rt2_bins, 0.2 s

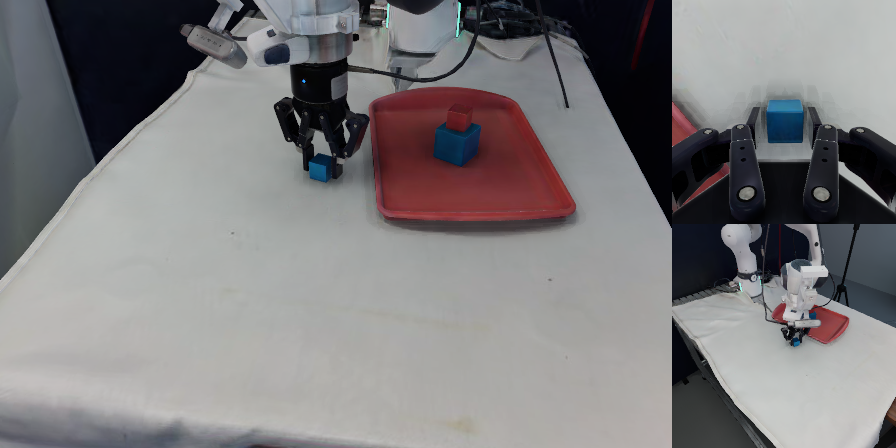R 518 -126 18, 0 0 -100, -35 -94 0, 44. Camera 1215 9 447, -79 -13 -60, -15 99 -2

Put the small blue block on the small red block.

0 128 128 128 128 128 128 245
